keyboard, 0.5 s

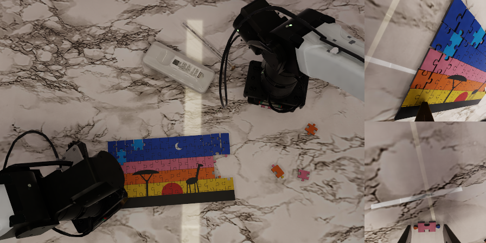R 174 843 323, 2 100 1, 98 -2 -22, 35. L -89 843 147, 44 88 19, 72 -47 51, 0. Camera 859, 2 95 32, 100 -2 0

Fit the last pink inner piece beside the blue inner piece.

R> d1 r1 w1 x5 L> d1
